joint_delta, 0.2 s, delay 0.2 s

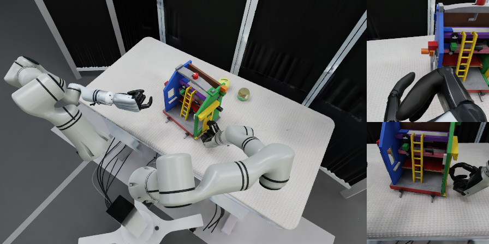R joints 46 -79 35 -86 -84 -30 -206, 420 -104 75, 82 57 0, -1 1 -100, 19, tips -15 98 107, -32 116 133, -29 87 77, -41 86 60, -60 81 54. L joints -12 -80 -23 -80 -22 -72 -106, 317 163 196, 90 -16 -41, -17 -98 0, 44, tips 19 90 118, 42 126 140, 36 84 80, 48 85 63, 64 81 53. Camera -136 -338 976, 46 31 -83, 57 -82 0

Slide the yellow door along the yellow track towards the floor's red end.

R497512482463461521548481i500500500m500500500 L500500500500500500500507t500501499i500500500l500500500
